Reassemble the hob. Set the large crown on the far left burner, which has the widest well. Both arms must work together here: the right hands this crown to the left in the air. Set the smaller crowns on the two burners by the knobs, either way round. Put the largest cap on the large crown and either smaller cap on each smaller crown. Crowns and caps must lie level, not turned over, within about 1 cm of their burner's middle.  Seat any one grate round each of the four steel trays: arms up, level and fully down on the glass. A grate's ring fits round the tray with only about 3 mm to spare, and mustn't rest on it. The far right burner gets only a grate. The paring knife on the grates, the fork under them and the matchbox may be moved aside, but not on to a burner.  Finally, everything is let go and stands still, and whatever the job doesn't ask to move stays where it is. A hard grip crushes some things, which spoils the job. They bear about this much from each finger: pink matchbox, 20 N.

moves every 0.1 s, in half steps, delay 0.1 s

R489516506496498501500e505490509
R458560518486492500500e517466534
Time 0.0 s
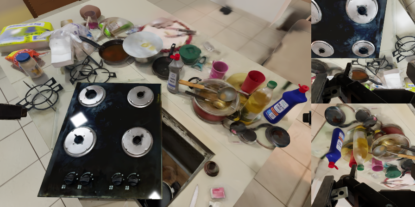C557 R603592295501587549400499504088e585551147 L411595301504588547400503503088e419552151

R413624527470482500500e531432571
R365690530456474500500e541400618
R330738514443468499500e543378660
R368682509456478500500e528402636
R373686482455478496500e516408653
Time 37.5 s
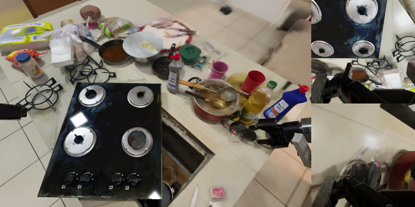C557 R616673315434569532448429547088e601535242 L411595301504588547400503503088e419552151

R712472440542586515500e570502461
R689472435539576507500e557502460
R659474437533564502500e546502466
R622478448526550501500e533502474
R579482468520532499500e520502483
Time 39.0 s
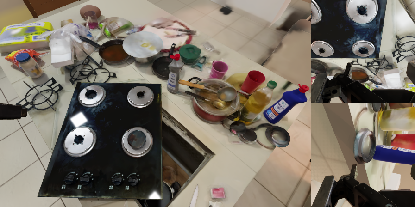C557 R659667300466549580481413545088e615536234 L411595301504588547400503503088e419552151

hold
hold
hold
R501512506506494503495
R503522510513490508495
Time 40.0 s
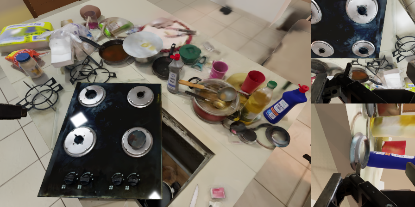C557 R658673303452529583485404526067e628551245 L411595301504588547400503503088e419552151

R522590533536470526490
R517582538536470526485
R511572541536470526492
R492550547525476519493
R476530551516482512500
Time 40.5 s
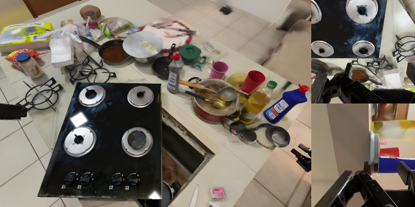C557 R659688310438504578498400503051e645577252 L411595301504588547400503503088e419552151

R471508544507488505500
R477490539502494504500
R489486524
R498488514
R503490510
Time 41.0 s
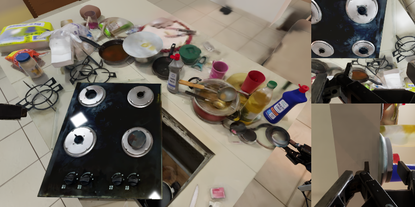C557 R654690316434499575500400499051e647585254 L411595301504588547400503503088e419552151

R505490507
R505490507
R505490507
R505492505
R504494501
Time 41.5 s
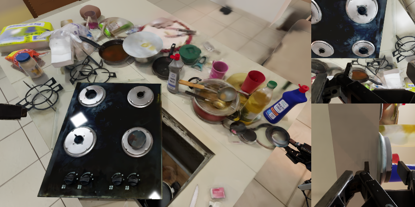C557 R655689317434500575499400499051e647584254 L411595301504588547400503503088e419552151

R504496498498500502460
R501498494498500502460
R497500494500498502460
R495502495500498500465
R493502495500498500479
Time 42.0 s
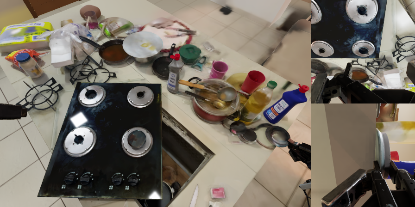C557 R656688317435499576500400499020e647583253 L411595301504588547400503503088e419552151

R493502495500496500480
R493502495500496500480
R493502495
R496502497
R498502496
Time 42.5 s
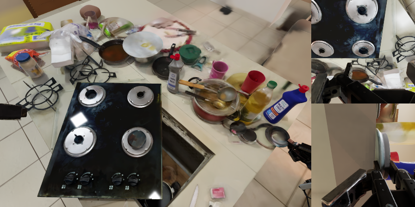C557 R655688317434499575501400499020e647583253 L411595301504588547400503503088e419552151

hold
R500480498
R500458498
R494428483
R485400466
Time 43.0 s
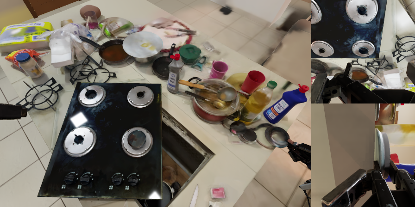C557 R655687316433500574500400499020e646580252 L411595301504588547400503503088e419552151

R472388437
R461386416
R451392403500506500490
R447398400504506499490
R448410412506506499490
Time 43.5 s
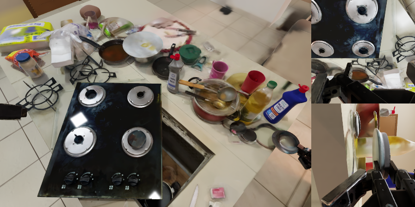C557 R649671301432501573501400502020e643566247 L411595301504588547400503503088e419552151

R454420427506506499490
R468440458506506497490
R481458480506506497490
R491470495508504497490
R496480501506504497490
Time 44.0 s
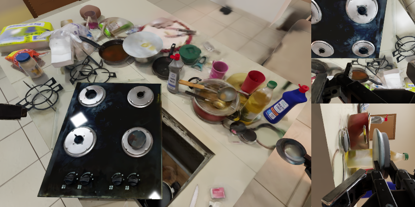C557 R644663292433500574502400502020e639557242 L411595301504588547400503503088e419552151

R498486502506502497490
R500486502505502495490
R500486502506502497490
R500486502
R500490502
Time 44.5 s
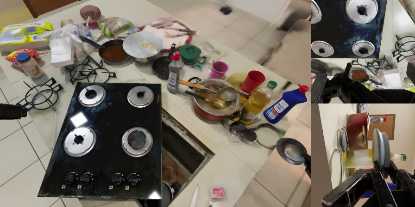C557 R644662292433499574500400500020e638556242 L411595301504588547400503503088e419552151

R501494504
R501498504
R501502504
R502502504
R502502504
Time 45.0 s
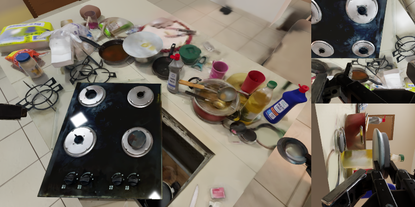C557 R643661292433499574500400499020e637555242 L411595301504588547400503503088e419552151

R504502503
R504502503
R504502503
R504502503
R504502503
R502504502
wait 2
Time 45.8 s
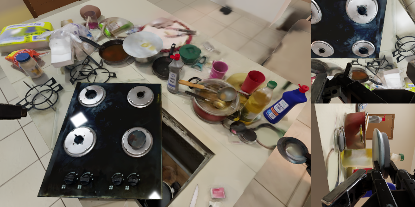C557 R644661292434499575500400499020e636555243 L411595301504588547400503503088e419552151

R484496516500498500490e493496505
R436476563504490501490e468478514
R356444619509476505490e430454523
R253406665511458507490e386426527
R285420631506464503490e397430515
R217402617500454502490e367412499
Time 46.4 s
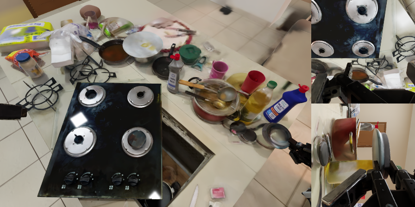C557 R618652312424490564505401491020e628551246 L411595301504588547400503503088e419552151

R308426561498470498490e405430482
R237406540496460501490e380418463
R165396499494448499490e357410440
R228418489494458497490e384428444
R183424436493448489490e367424420
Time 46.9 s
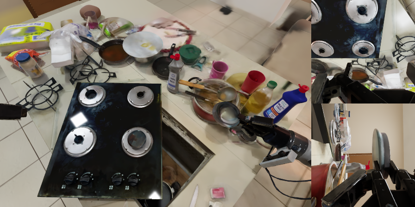C557 R565637322409487539511401492020e607539246 L411595301504588547400503503088e419552151

R301450439493466489490e410446431
R279454399492460487490e406446411
R281464367492458483490e408452397
R287474350491458481490e413456392
R336482370493466481490e433464400
